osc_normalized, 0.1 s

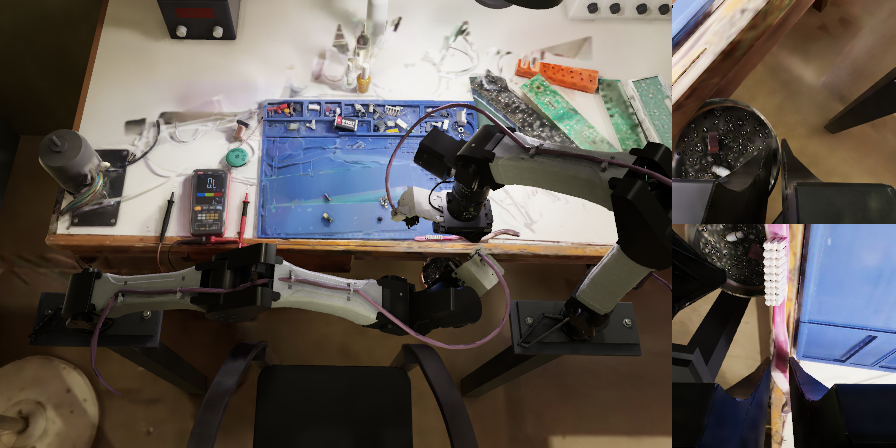R 150 -243 47, -15 2 -99, 99 3 -15, 14. L 72 -234 -31, 56 -65 -52, -78 -62 -6, 6. Camera -251 6 1006, 40 0 -92, 2 -100 1

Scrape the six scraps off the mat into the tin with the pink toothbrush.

[0.075, 0.055, -0.004, 0.005, -0.020, -0.003, 1.00, -0.018, 0.017, -0.006, -0.016, 0.001, 0.000, 1.00]
